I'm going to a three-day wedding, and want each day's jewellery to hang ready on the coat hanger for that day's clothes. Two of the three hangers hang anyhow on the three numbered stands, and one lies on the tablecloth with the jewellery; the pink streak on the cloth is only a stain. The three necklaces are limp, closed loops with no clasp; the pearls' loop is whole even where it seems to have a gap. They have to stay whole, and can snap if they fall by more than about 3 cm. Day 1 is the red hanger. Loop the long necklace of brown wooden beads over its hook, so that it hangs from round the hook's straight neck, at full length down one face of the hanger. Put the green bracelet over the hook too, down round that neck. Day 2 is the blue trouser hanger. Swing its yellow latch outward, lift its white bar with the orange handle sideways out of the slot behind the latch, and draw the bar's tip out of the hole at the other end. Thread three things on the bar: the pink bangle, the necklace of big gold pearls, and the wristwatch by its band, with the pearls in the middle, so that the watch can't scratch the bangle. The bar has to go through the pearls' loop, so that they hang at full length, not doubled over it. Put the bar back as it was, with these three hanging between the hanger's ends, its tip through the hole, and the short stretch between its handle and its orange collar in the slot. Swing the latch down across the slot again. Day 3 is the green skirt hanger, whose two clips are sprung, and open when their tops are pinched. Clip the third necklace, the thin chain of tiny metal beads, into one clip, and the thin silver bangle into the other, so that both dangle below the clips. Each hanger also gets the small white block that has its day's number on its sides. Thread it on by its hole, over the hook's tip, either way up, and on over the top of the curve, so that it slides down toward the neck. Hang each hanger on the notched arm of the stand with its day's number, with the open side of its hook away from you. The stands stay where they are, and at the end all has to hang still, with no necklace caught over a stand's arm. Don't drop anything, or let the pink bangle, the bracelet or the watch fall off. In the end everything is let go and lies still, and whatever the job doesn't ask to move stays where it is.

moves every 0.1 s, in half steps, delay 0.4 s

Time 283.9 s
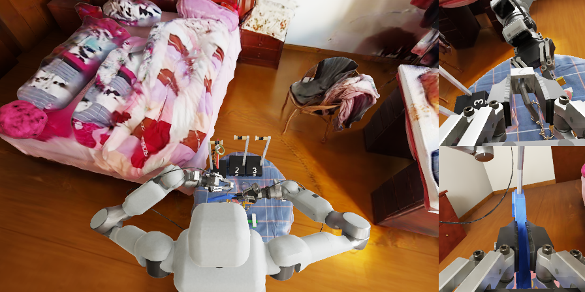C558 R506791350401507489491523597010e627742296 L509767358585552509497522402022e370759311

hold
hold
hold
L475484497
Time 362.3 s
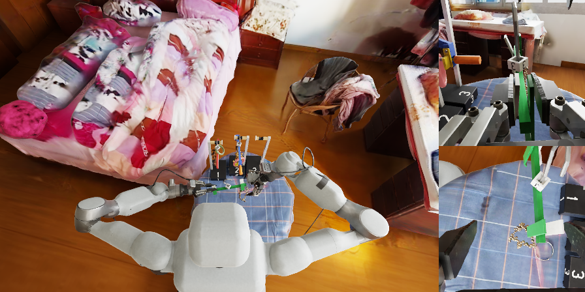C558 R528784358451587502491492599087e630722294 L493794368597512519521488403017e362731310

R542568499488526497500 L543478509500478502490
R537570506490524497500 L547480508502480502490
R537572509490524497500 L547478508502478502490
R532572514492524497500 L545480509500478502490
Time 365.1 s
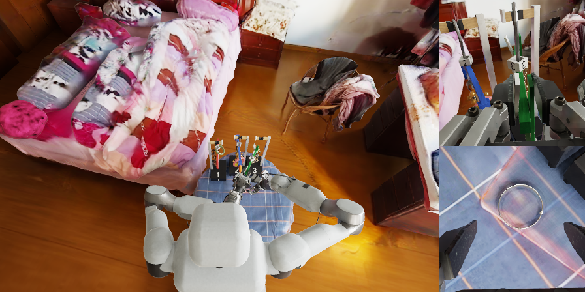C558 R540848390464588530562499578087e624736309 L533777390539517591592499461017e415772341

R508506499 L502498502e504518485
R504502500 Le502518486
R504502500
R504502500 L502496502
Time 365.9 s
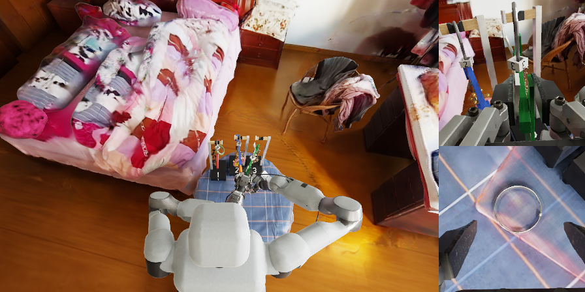C558 R539850391464588531563499577087e623735311 L534777390536518592593499463017e418779337

R504502500
hold
hold
hold
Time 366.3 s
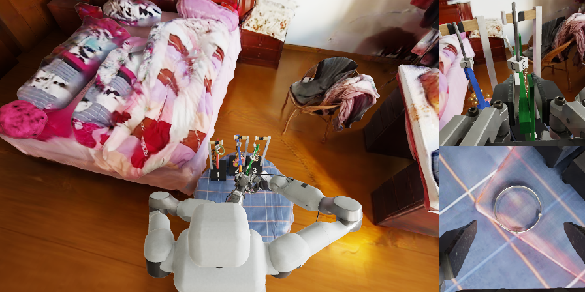C558 R540850391464588531563499577087e623735311 L534777390536518592593499463017e418779337

hold
hold
hold
hold
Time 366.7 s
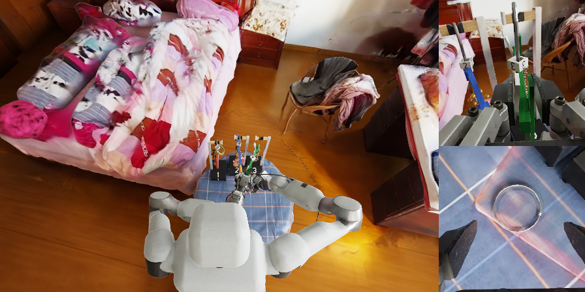C558 R540850391464588531564499577087e623735311 L535777390536518592593499463017e418779337

hold
hold
hold
hold
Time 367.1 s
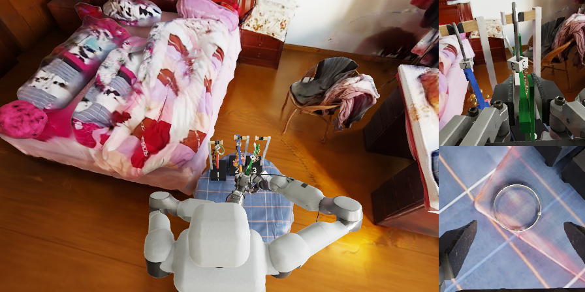C558 R540850391464588531564498577087e623735311 L535777390536517592593499463017e418779337

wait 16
R493518505 L509500523
R487538508 L520498546
R479548509 L522496562e520512496
R481548510 L520496562e521516491
R482546514 L518502562
R482546514 L518502562
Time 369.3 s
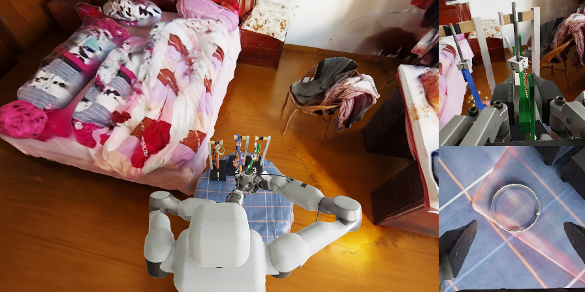C558 R539854392464588531564498577087e621737313 L537777394537518591593500463017e419779338

R489528509498500500460 L519498558
R494512503498500500460 L517498552
R498502500500500500460 L513500541e517500504
R499506492498500498460e495490511 L509510527e512504499
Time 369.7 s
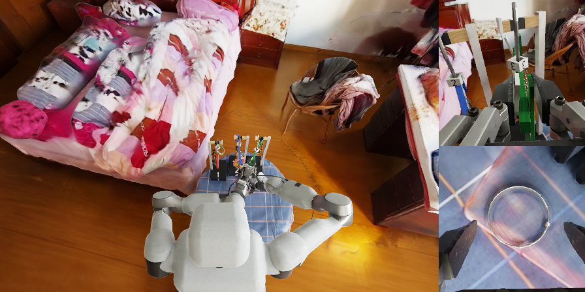C558 R536863394464588531563498577087e618741318 L542776406537517591593500463017e423779339

R499506492498500498460e496488513 L506518515
R499506492498498498460 L507524509
R499506492 L504516503
R499506492 L504514501
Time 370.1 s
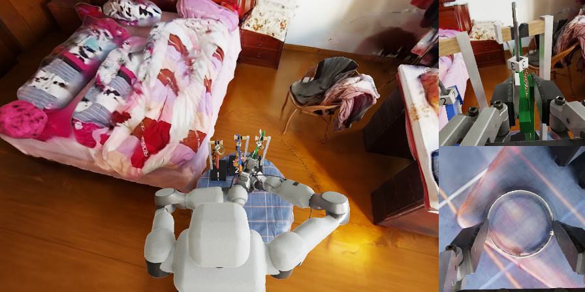C558 R535863396464588532564498577066e616742320 L545776414536517592593500463017e426778340

R499506492 L504514500
R497506492 L504516500
R497506492 L502516498
R499506494 L502514500
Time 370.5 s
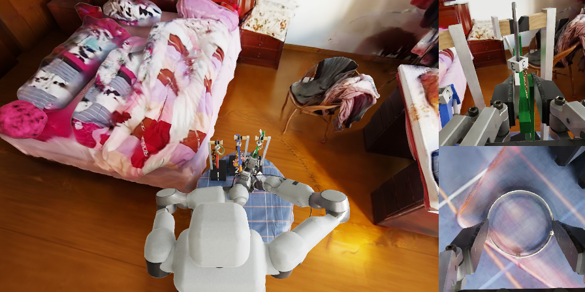C558 R535863396465588531564498577066e616741321 L546779415536517592593500463017e427778340

R499506494 L504514500e501494506
R499506494e497492508 L502510500e501494506
R499506494e497492508
R499506494
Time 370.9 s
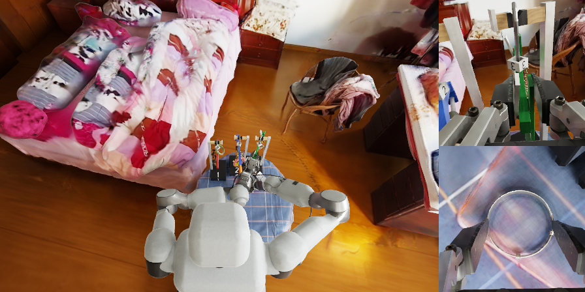C558 R535863395465588531563498577066e616741321 L546781415536517592593500463017e428779340

R499506494
R499506494
R499506494
R499506492
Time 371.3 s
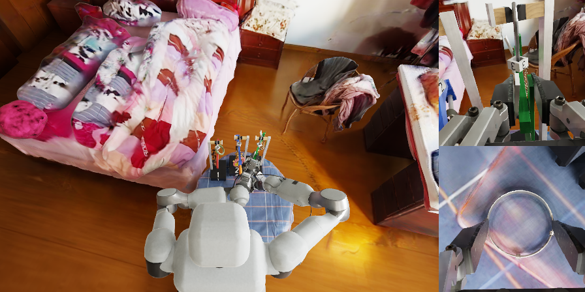C558 R535863396465588531563498577066e615740322 L547782415536517592593500463017e428778341

R499506494
R499506494
R499506494
R499506494
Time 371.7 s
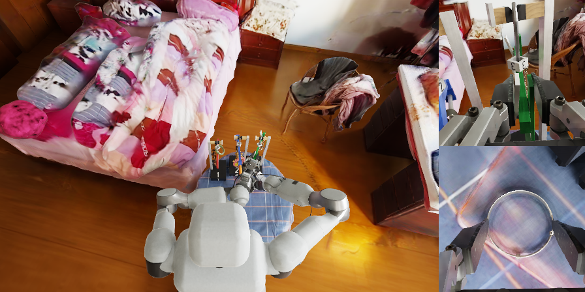C558 R535863396465588531563498577066e615740322 L547782415536517592593499463017e428778341

R499506494
R499506494
R499506494
R499506494
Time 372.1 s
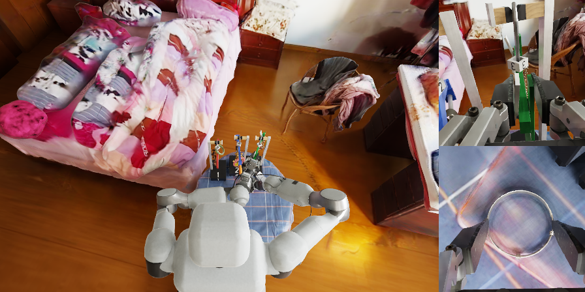C558 R535863396465588531563498577066e615740322 L547782415536517592593499463017e428778341

R499506494
R499506494
R499506492
R499506494
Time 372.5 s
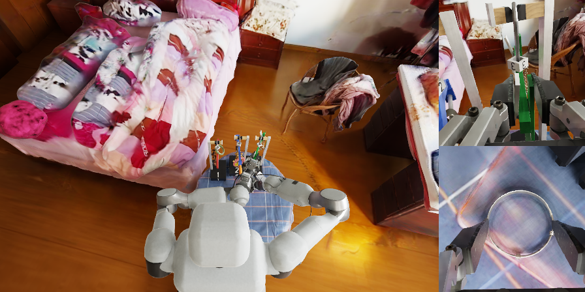C558 R535863396465588531563498577066e615740322 L547782415536517592593499463017e428778341

R499506494
R499506492
R499506494
R499506494
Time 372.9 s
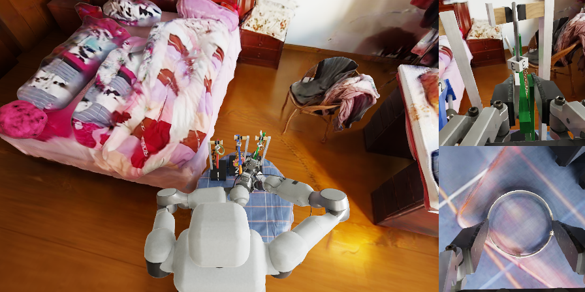C558 R535863396465588531563498577066e615740322 L547782415536517592593499463017e428778341

R499506494
R499506492
R499506494
R499506494
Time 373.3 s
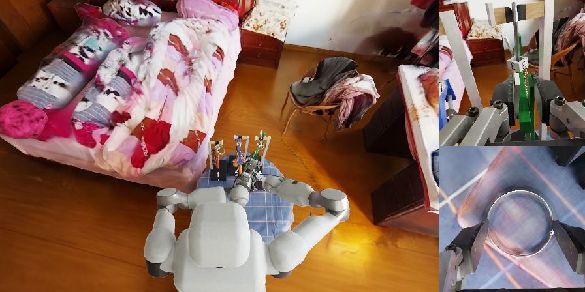C558 R535863396465588531563498577066e615740322 L547782415536517592593499463017e428778341

R499506494
R499506494
R499506492
R499506492
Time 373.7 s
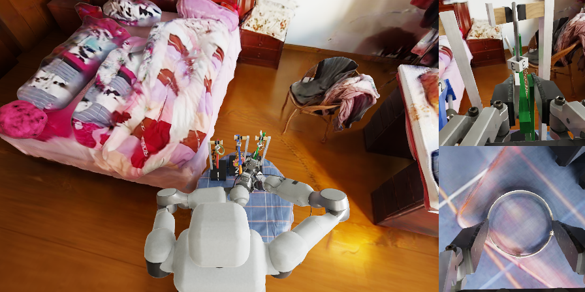C558 R535863396465588531563498577066e615740322 L547782415536517592593499463017e428778341

R499506494
R499506494
R499506494
R499506492
R499506492
R499506494
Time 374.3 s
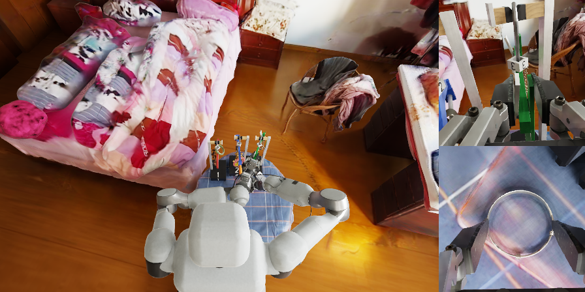C558 R535863396465588531563498577066e616738320 L547782415536517592593499463017e428778341

R499506494
R499506494
R499506492
R499506492
R499506494
R499506494
R499506494
R499504494
R499506492
R499506492
R499506494
R499506494
R499504494
R499504492
R499506492
R499506494
R509470493
R521434493500500502490
R522408511510496513490
R515404524517492522490
R515418526520492528490
R514430529522490530490
R516440528522490530490
R520444528522492530490e513514462
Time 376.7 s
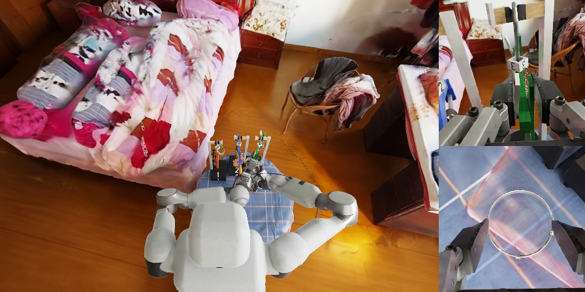C558 R539851394457585532561500579066e621734314 L547782415536517592593499463017e428778341

R522446528522492530490e510518469
R522444528520492530490
R522444530520492530490
R524444531522492528490
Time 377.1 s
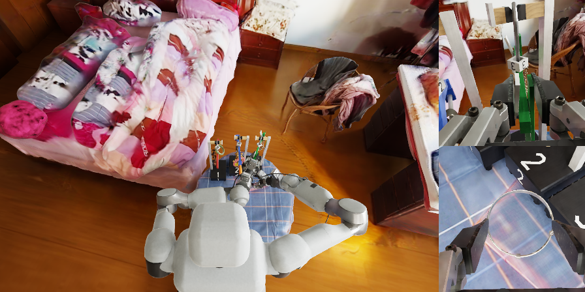C558 R541837399435565539553501585066e625733306 L547782415536517592593499463017e428778341

R522446530522492528490
R520444528522492530490
R520446528522492530490
R522448528520492528490
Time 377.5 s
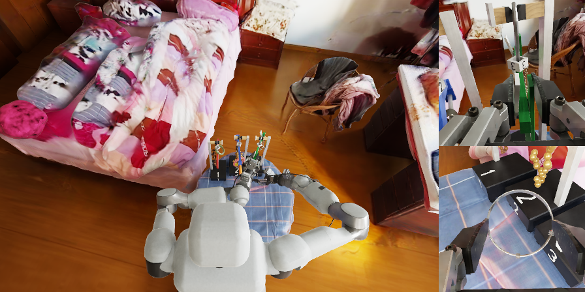C558 R543827402422547541547501588066e626736304 L547782415536517592593499463017e428778341

R515468522512496517490e489536507
R510488517506500503490e496522497
R503492510
R499490506
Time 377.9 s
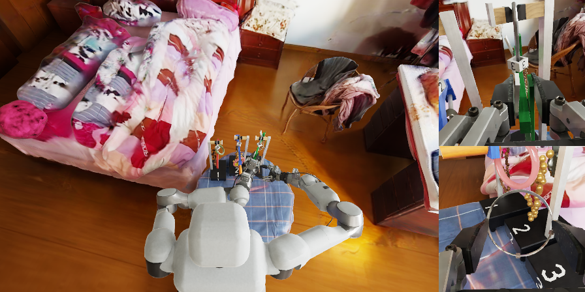C558 R546816405411523539540498592066e624741306 L547782415536517592593499463017e428778341

R499492504
R499492504
R499492506
R499492506
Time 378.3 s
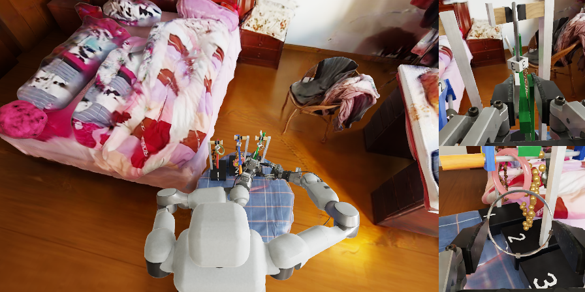C558 R547815407411521540540497592066e623745307 L547782415536517592593499463017e428778341

R499494504
R498494502
R498494502
R498496502
R498496502
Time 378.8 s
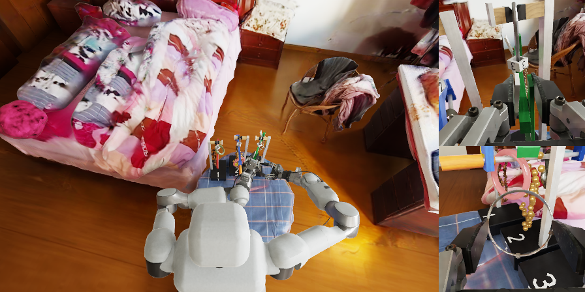C558 R547815407411521540540496592066e623745307 L547782415536517592593499463017e428778341

R498496502
R498496502
R498496502
R498496502
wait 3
R489490505500502502490
R479482511
R475474509
R479470511
R489466507502500502490
R499462504e510498481
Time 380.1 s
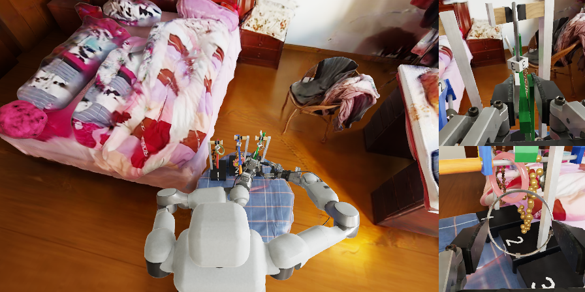C558 R545814408411520541541497591066e623744307 L547782415536517592593499463017e428778341

R512468499e511498474
R521472491
R515488492
R508496497
